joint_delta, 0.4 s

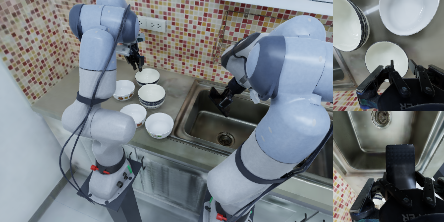R joints 45 -7 -35 -146 34 140 -106, 441 -100 157, 1 42 -91, -100 0 -1, 74. L joints 7 26 14 -106 -19 125 46, 587 424 115, -3 -19 -98, 25 95 -19, 45. Camera -364 -148 903, 64 26 -73, 37 -93 -1

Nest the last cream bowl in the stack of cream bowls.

R500500500500500500501460 L516550500582498451502499
